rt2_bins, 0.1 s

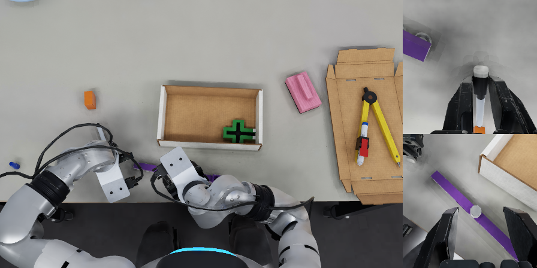R 234 65 80, 54 39 -74, 58 -81 0, 44. L 264 215 24, 19 7 -98, -41 91 -1, 14. Camera 60 6 938, 28 1 -96, 3 -100 0

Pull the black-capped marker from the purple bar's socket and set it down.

0 127 129 128 129 129 128 118 128 128 127 128 128 128 255
